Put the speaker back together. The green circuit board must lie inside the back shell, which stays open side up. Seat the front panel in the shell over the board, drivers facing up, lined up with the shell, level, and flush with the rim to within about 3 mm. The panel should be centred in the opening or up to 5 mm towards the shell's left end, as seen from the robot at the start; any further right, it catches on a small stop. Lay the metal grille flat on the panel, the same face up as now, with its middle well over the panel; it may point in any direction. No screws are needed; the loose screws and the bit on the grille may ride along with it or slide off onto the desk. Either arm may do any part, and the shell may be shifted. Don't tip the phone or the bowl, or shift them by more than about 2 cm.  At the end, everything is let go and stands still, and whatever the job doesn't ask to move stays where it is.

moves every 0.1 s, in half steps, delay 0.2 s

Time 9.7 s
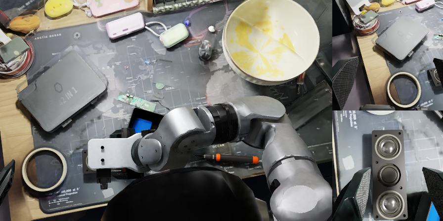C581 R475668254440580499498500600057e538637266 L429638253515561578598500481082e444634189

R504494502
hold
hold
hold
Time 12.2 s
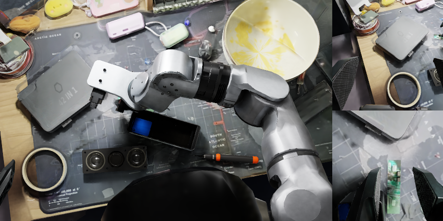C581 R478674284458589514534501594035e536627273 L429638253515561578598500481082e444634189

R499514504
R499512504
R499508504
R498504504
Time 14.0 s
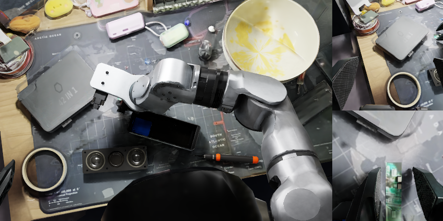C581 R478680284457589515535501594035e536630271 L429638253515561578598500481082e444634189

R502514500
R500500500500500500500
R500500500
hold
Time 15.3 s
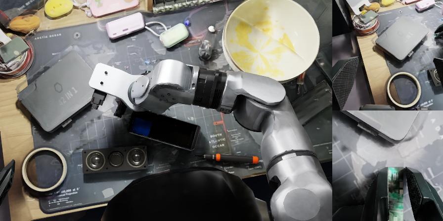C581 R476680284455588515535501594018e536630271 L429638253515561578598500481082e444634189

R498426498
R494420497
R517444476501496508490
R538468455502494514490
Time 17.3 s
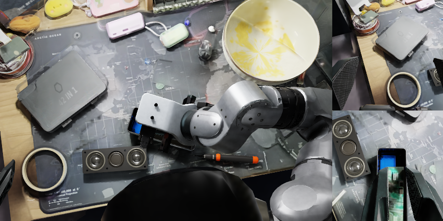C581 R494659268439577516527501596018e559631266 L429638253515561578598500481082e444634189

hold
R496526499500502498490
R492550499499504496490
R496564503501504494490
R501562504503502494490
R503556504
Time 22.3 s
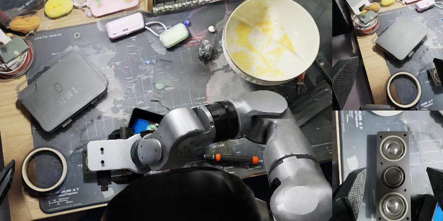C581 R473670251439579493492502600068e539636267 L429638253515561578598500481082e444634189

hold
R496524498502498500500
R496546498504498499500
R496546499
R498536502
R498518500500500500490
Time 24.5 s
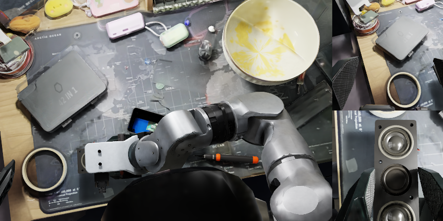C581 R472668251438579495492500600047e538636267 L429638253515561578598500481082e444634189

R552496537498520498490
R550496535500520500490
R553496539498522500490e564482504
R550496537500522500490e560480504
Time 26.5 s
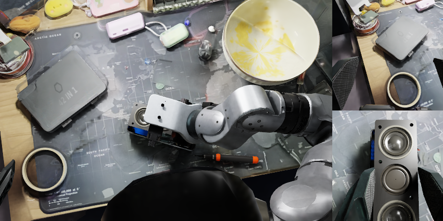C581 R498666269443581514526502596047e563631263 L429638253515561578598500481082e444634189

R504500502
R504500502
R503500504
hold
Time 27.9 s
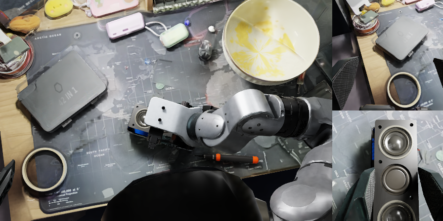C581 R498667268443581516528501596047e563633262 L429638253515561578598500481082e444634189

R499504494
R499504494
R499502496
R499502494
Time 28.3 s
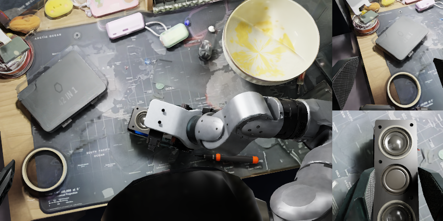C581 R498668267443581516529501596047e563633262 L429638253515561578598500481082e444634189

R499504494
R499504496
R499506496
R498508498
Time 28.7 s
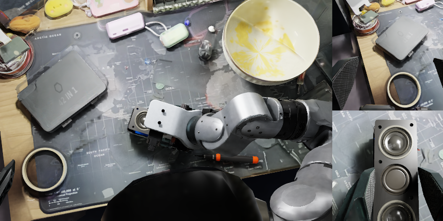C581 R498668267443581516528501596047e563633261 L429638253515561578598500481082e444634189

R500510498
R500512500
R496508503
R491506505
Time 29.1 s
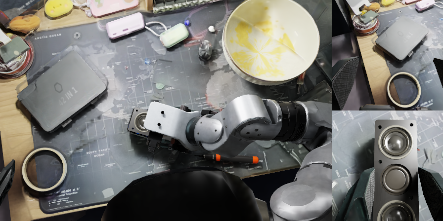C581 R498670266443581515528501596047e563634261 L429638253515561578598500481082e444634189

R494506503
R499510504
R502508502
R502506502
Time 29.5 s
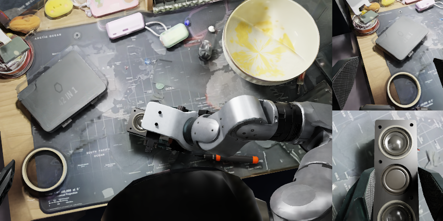C581 R496671266443581515528502596047e562635261 L429638253515561578598500481082e444634189

R502502500
hold
hold
R502502502498500498514
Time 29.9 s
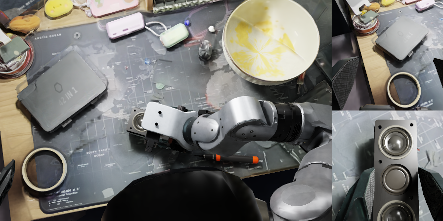C581 R496671267443581515528501596047e562635261 L429638253515561578598500481082e444634189

R502502500498500498511
R500502500498500498507
hold
hold
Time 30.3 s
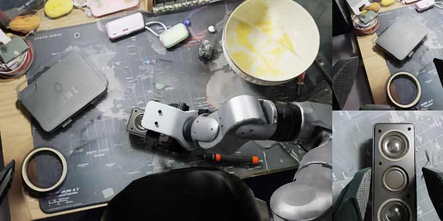C581 R496671267443581515528502596057e562635261 L429638253515561578598500481082e444634189

hold
R500482500
R500464500
R529468492500484502500
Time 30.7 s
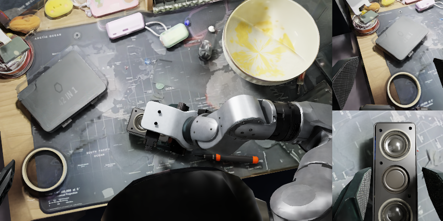C581 R497671267444581515528502596057e562634261 L429638253515561578598500481082e444634189

R557480481498470504500
R550490490504474502500
R543486492505470505500
R552486487501464506500
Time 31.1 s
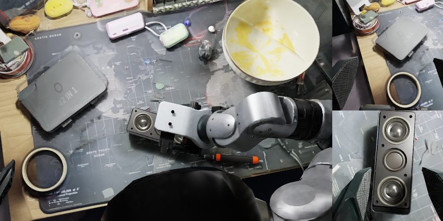C581 R504668265444582508519503598057e568629260 L429638253515561578598500481082e444634189

R547490494503472504500
R540488487503466508505
R553490483501462508505
R551494493504470502500
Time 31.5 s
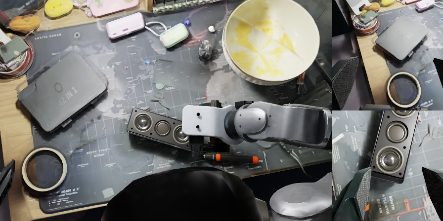C581 R513666264442581499502503600058e579618254 L429638253515561578598500481082e444634189

R547490496503468504500
R559492496502466502500
R565496498502470498500
R562494506504470499500
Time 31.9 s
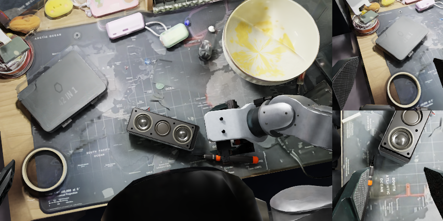C581 R523665262442580488484504599061e584608248 L429638253515561578598500481082e444634189

R571496509505472495500
R585500513507472491500
R585502517508474487500
R586504521506478485500
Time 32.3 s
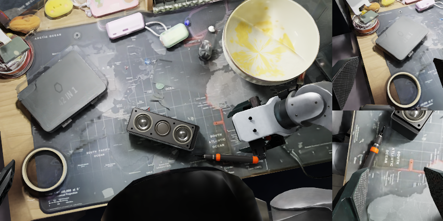C581 R535664263446582480467502594061e584600245 L429638253515561578598500481082e444634189

R588504523506480483500
R564502516506488487500
R564502518506488487500
R574504524506488483500
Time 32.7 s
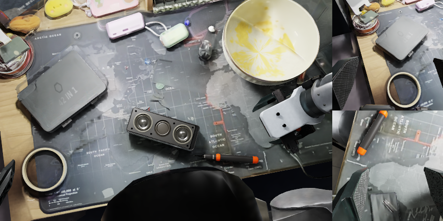C581 R548665267455586477455501589061e584598244 L429638253515561578598500481082e444634189

R589506532509488479500
R564502520506492485500
R558512520504492486500
R554522521504492488500
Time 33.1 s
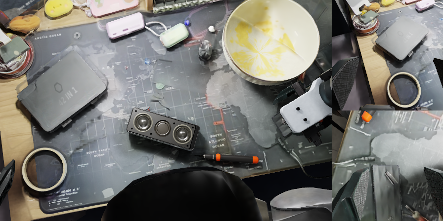C581 R559665270464590477448501585061e584599245 L429638253515561578598500481082e444634189

R557526524506494489500
R552518517504496488500
R539518509503498490500e502530498
R528520506501500494500e500528498
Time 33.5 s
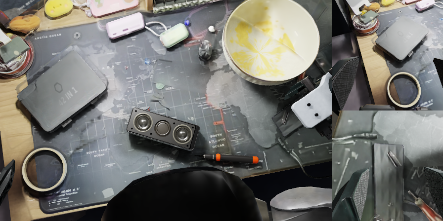C581 R566669274469592477443501582061e585604246 L429638253515561578598500481082e444634189

R521518511503502494500
R519512512503502494500
R518514502
R516512500
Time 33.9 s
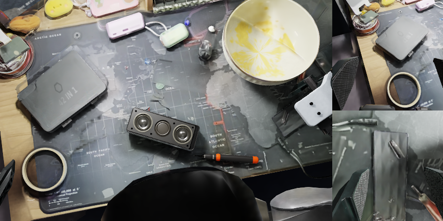C581 R568673275471593478443501582061e584609247 L429638253515561578598500481082e444634189

R516512500
R516512500
R516512500
R516506500
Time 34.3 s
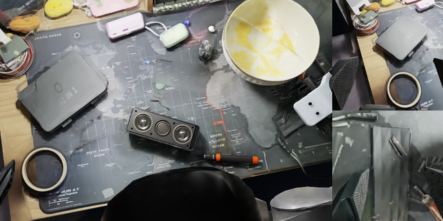C581 R569676275471593478443502582061e584612247 L429638253515561578598500481082e444634189

R514502500
R512498500
R510498499
R510498499
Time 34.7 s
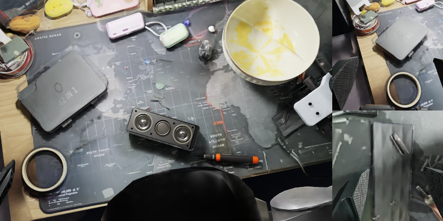C581 R570677276471593478443502582061e584613247 L429638253515561578598500481082e444634189

R510498499
R508500499
R506500499
R504500499
hold
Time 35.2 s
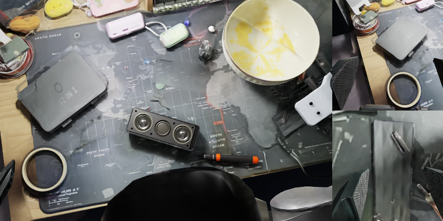C581 R570677276472593478443502582062e584613247 L429638253515561578598500481082e444634189

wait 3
R500504498
R500510498
R498512498502500502500
R498510500
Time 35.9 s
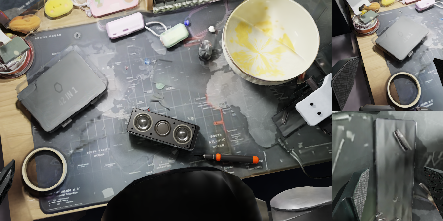C581 R571677275473594478443503582062e584613247 L429638253515561578598500481082e444634189

R498510500
R496512501
R496512501
R498512502
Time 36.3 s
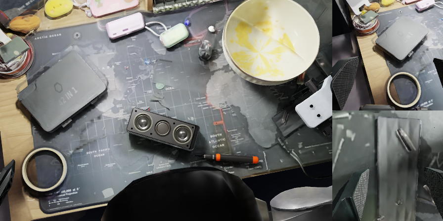C581 R571679275472594478443503582062e583614247 L429638253515561578598500481082e444634189

R498512504
R498512504
R500500500
R500500500500500500500
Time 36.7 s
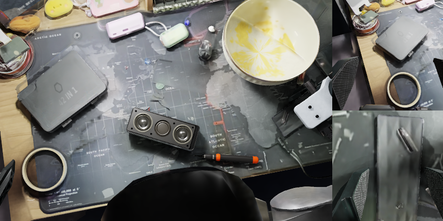C581 R571680275472593477442503582062e583615248 L429638253515561578598500481082e444634189

hold
hold
R496502499500500502474
R496502499500500502474
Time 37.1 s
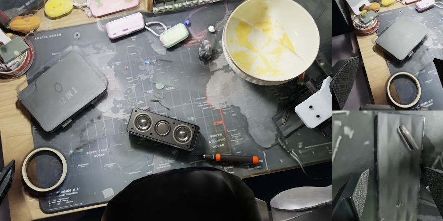C581 R572680275473594478443503582062e583615248 L429638253515561578598500481082e444634189

R496502501500500500486
R498502502500500500487
R498502500500500500487
hold
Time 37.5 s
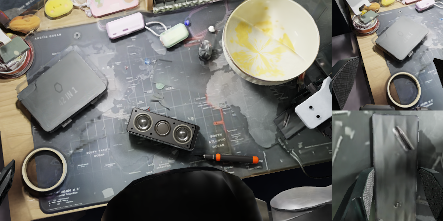C581 R572680275473594478442503582050e583615248 L429638253515561578598500481082e444634189

R498474500
R500446500
R496422501
R493416505
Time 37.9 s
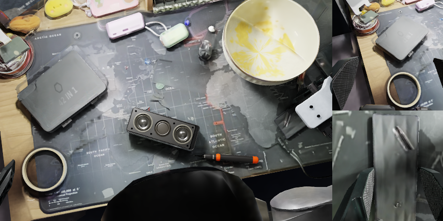C581 R572678275474594477443504582050e583613247 L429638253515561578598500481082e444634189

R491444505
R491474505
R494492503
R498492504
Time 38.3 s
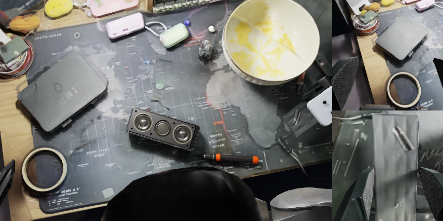C581 R572667275473594477443504582050e585605246 L429638253515561578598500481082e444634189

R499494504
R501492506
R499494504
R500496502
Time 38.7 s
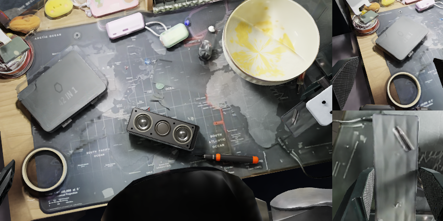C581 R572667275472593477443503582050e585605246 L429638253515561578598500481082e444634189

hold
hold
hold
R471500488
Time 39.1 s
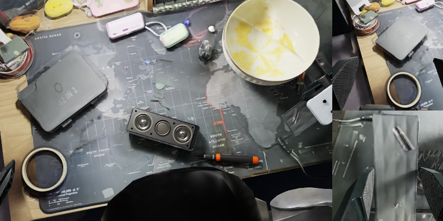C581 R572666275473594478443503582049e585604245 L429638253515561578598500481082e444634189

R444500479
R437500476
R429502475
R425502474
R433502475499500504490
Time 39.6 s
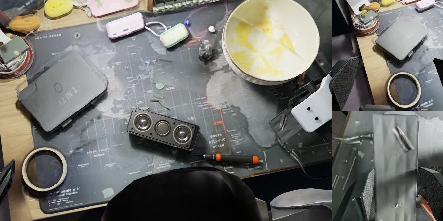C581 R564666272473594478442503582049e585600244 L429638253515561578598500481082e444634189

R432502479
R428502483
R431502485
R431502485
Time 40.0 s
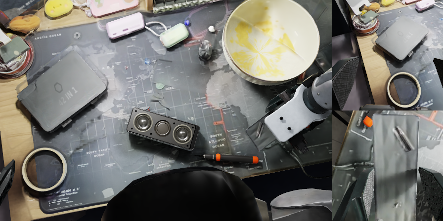C581 R552666268472593478442502582049e584599245 L429638253515561578598500481082e444634189

R429504487
R435504490
R439506488
R435504490
